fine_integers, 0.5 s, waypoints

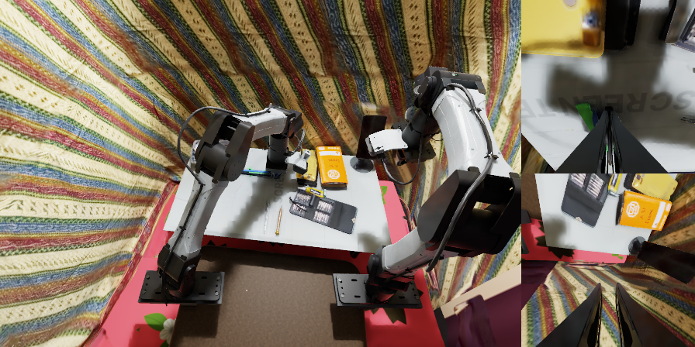R 260 -303 223, 20 -5 -98, 97 14 19, 21. L 374 1 14, -1 1 -100, -99 12 1, 6. Camera -229 43 746, 64 1 -77, 2 -100 0
26001,-30295,22318,19459,22246,1446,2064,37358,118,1390,-20849,23499,216,572

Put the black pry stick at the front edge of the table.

25907,-30255,22328,19470,22202,1494,2148,37561,-78,7190,-22928,21477,158,0
